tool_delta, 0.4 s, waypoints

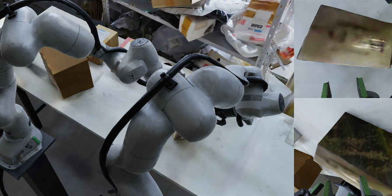R 254 1092 767, -66 66 36, 19 61 -77, 41. L 96 1089 802, 36 92 -15, 34 -27 -90, 40. Camera 1260, 0 79 61, 100 0 0

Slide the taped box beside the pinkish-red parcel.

R540513522491496524499 L466504524514507527501
